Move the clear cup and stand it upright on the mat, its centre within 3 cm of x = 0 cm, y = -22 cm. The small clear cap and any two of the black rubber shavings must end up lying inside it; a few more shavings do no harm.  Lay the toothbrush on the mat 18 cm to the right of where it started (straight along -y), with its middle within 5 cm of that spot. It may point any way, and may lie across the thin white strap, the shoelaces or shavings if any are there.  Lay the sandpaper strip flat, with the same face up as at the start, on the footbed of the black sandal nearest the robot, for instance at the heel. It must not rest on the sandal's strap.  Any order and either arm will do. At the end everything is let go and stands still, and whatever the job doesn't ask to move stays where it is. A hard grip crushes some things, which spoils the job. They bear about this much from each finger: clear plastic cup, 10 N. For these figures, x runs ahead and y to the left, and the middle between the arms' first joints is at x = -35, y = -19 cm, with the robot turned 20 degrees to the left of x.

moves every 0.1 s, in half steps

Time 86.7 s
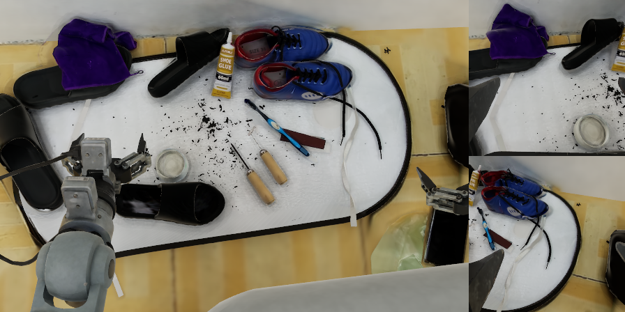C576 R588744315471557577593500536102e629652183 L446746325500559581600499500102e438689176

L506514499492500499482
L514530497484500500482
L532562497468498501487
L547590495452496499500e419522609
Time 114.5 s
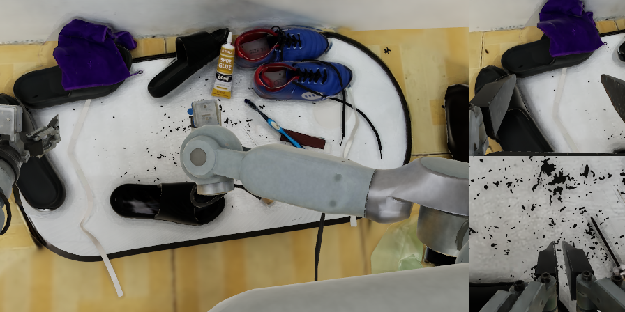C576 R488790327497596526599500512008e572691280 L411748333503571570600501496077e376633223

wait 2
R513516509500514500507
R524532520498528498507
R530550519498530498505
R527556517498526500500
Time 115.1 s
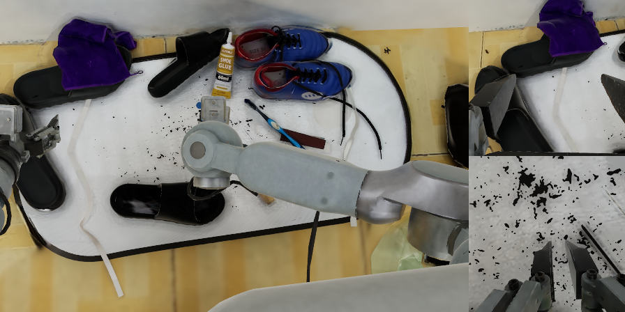C576 R491796331501596526600500496014e570692279 L411748333503571570600501496077e376633223

R519538508498514500500
R510518503
R498510500
R498508498
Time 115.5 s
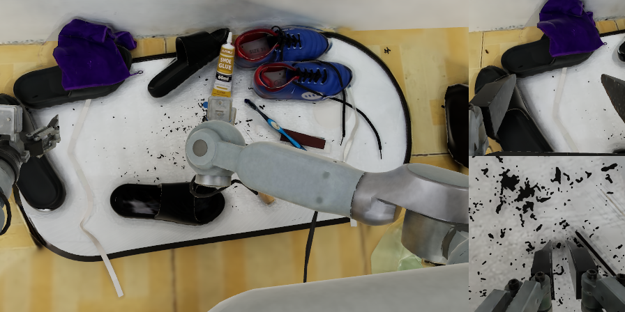C576 R493800332502597526600500492014e568693278 L411748333503571570600501496077e376633223

R500504498
R500504498500500500491
R500504498500500500491
R500504498500500498495e497494510
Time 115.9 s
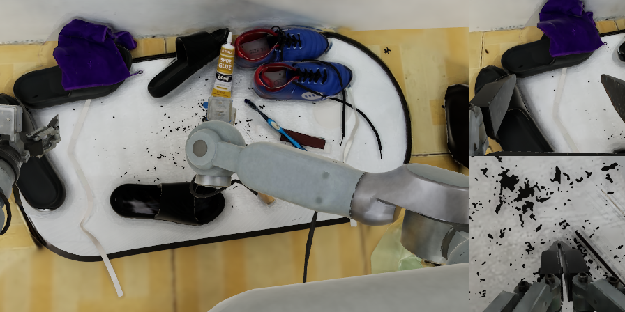C576 R493800332502597526600500491004e568692278 L411748333503571570600501496077e376633223

R500504498e497494510
R500482498
R500462498
R496446502
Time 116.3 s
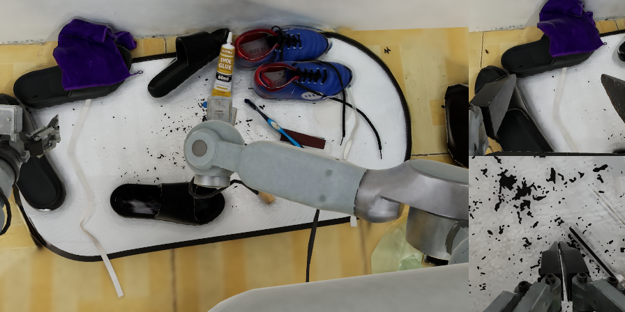C576 R494796331504597525600498491003e569692280 L411748333503571570600501496077e376633223

R491442505
R494464503
R494486501
hold
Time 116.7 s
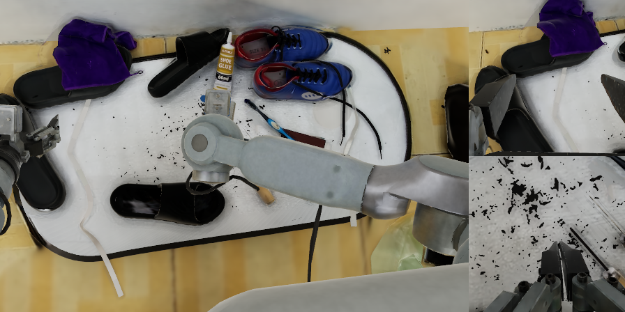C576 R493790331503597526600499492003e573691281 L411748333503571570600501496077e376633223

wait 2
R519496494500496502500
R535492487500490502500
R575488471500478500500
R599480455500468500500
